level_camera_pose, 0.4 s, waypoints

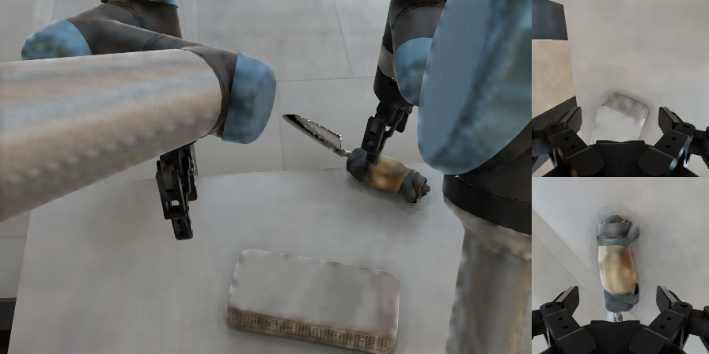R 195 650 613, -1 100 -2, -58 -2 -82, 85. L -104 585 424, 11 93 -35, -5 36 93, 85. Camera 746, 0 77 64, 100 0 0
R549663403499600498442498418085 L474646356511593465495536593085

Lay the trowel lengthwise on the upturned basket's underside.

R548663404500600499442500419085 L473645355511593465495536593085
